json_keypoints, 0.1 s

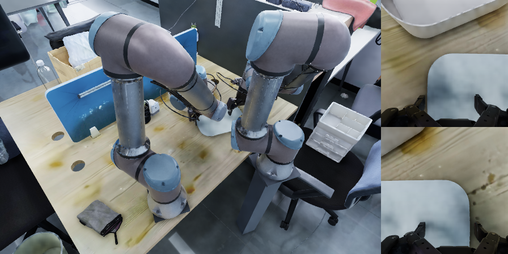R 332 -230 22, 0 16 -99, -2 -99 -16, 88. L 336 -48 23, 0 -16 -99, -3 -99 15, 87. Camera -408 281 862, 64 -22 -74, -33 -94 -1
{"right": {"points": [331.6, -248.7, 140.5, 333.3, -176.7, 30.5, 330.9, -283.0, 13.6]}, "left": {"points": [335.8, -29.7, 141.8, 334.8, -101.3, 31.6, 338.0, 4.8, 14.9]}}

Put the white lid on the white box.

{"right": {"points": [331.6, -246.6, 135.5, 332.9, -174.5, 25.6, 330.5, -280.7, 8.5]}, "left": {"points": [335.0, -29.6, 135.9, 334.0, -101.1, 25.5, 336.9, 5.1, 9.1]}}
